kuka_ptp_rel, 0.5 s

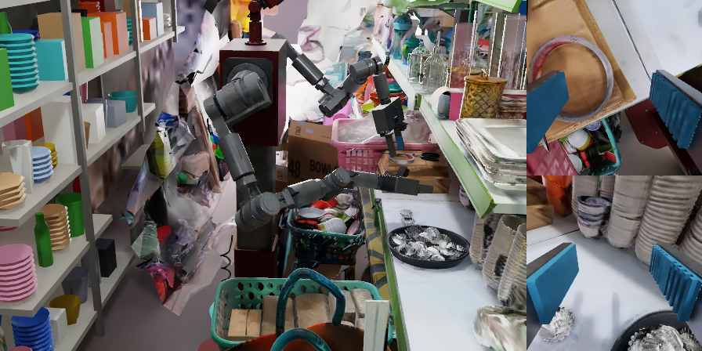R joints 120 -63 32 93 -8 -21 -142, 496 -171 141, 79 55 -28, 61 -77 20, 53. L joints -137 -99 146 -91 -23 112 -39, 447 138 162, 29 -3 -96, -42 -90 -10, 61. Torso joints 360. Base. Camera 249 -1894 792, -12 93 -34, 99 13 0

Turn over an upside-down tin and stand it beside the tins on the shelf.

R: PTP_REL {A1 -5.64, A2 3.64, A3 3.00, A4 0.77, A5 -11.35, A6 10.50, A7 1.07}
R: GRIP(53.6)
L: GRIP(61.7)
